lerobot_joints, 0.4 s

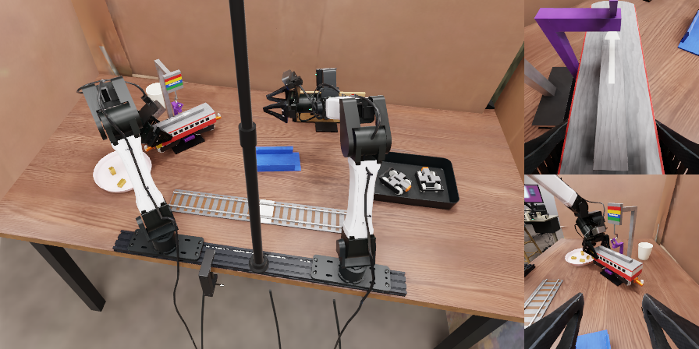R joints 16 115 79 5 -72 -29, 415 35 220, 1 99 -14, 100 0 0, 54. L joints 37 113 73 -43 51 80, 374 379 90, 55 -56 -61, -71 -70 0, 69. Camera -472 -96 919, 65 11 -75, 17 -99 0
{"right_j1.pos": 15.9, "right_j2.pos": 114.8, "right_j3.pos": 79.0, "right_j4.pos": 5.3, "right_j5.pos": -71.9, "right_j6.pos": -29.4, "right_grip.pos": 61, "left_j1.pos": 37.4, "left_j2.pos": 112.7, "left_j3.pos": 72.8, "left_j4.pos": -42.9, "left_j5.pos": 51.3, "left_j6.pos": 80.4, "left_grip.pos": 77}

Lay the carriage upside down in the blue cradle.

{"right_j1.pos": 15.9, "right_j2.pos": 114.8, "right_j3.pos": 79.0, "right_j4.pos": 5.3, "right_j5.pos": -71.9, "right_j6.pos": -29.4, "right_grip.pos": 61, "left_j1.pos": 37.3, "left_j2.pos": 110.9, "left_j3.pos": 73.9, "left_j4.pos": -43.7, "left_j5.pos": 50.8, "left_j6.pos": 80.0, "left_grip.pos": 31}
